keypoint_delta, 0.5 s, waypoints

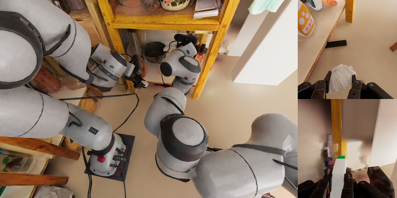R 217 538 713, 52 26 81, 84 -1 -54, 22. L -89 653 518, 52 85 8, 16 0 -99, 40. Camera 783, -8 85 52, 100 9 0

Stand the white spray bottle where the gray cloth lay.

R446475400512498491475499516 L500500500494500538506500461
